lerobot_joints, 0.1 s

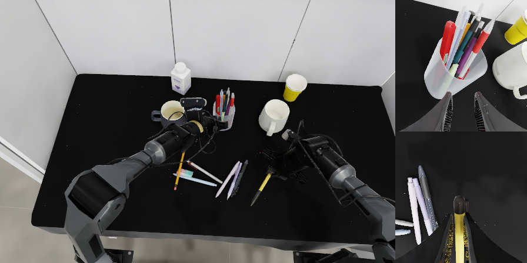R joints 21 83 -55 8 56 49, 258 -172 97, 13 20 -97, -50 -83 -23, 9. L joints -37 104 -72 0 8 -33, 418 -1 121, 63 -48 -61, -22 -86 45, 21. Camera -48 51 900, 48 0 -88, 2 -100 1
{"right_j1.pos": 21.2, "right_j2.pos": 82.7, "right_j3.pos": -55.4, "right_j4.pos": 8.5, "right_j5.pos": 56.4, "right_j6.pos": 49.1, "right_grip.pos": 9, "left_j1.pos": -37.4, "left_j2.pos": 104.3, "left_j3.pos": -71.5, "left_j4.pos": 0.4, "left_j5.pos": 8.3, "left_j6.pos": -33.2, "left_grip.pos": 21}

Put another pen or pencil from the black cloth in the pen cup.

{"right_j1.pos": 22.2, "right_j2.pos": 81.7, "right_j3.pos": -59.9, "right_j4.pos": 7.5, "right_j5.pos": 54.3, "right_j6.pos": 44.4, "right_grip.pos": 0, "left_j1.pos": -37.0, "left_j2.pos": 103.0, "left_j3.pos": -72.5, "left_j4.pos": -3.1, "left_j5.pos": 15.6, "left_j6.pos": -35.9, "left_grip.pos": 21}
